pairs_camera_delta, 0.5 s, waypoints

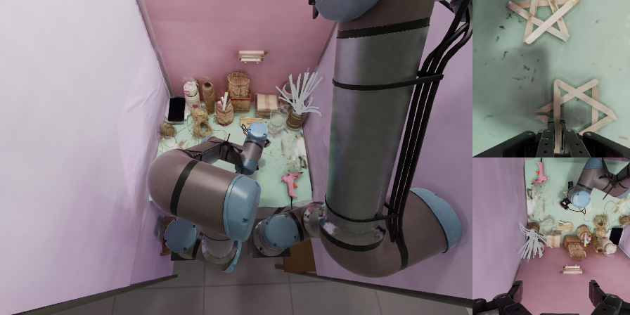R 213 -311 463, -4 -5 100, -100 0 -4, 88. L 74 34 1070, -2 43 90, -24 -88 42, 9. Camera 999, 2 -44 -90

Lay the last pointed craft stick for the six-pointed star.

L: position x=-1 y=+1 z=+2 rotation rx=-0.5 ry=+0.0 rz=-0.1 grip=+9
